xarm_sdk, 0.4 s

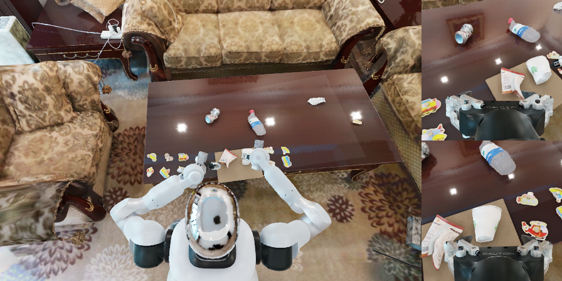R 539 -235 621, 42 -7 -90, -18 -98 -1, 98. L 503 13 672, 61 -26 -74, -34 -94 5, 101. Camera -92 -2 1929, 50 2 -87, 2 -100 -1
right.set_servo_cartesian([539.0, -235.3, 621.1, -179.4, -25.3, -10.8])
right.set_gripper_position(819)
left.set_servo_cartesian([502.9, 13.2, 672.4, 176.4, -41.7, -17.6])
left.set_gripper_position(850)

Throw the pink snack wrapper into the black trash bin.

right.set_servo_cartesian([541.9, -236.3, 618.6, -179.3, -24.9, -10.9])
right.set_gripper_position(816)
left.set_servo_cartesian([530.0, -62.1, 612.6, 179.9, -27.2, -29.1])
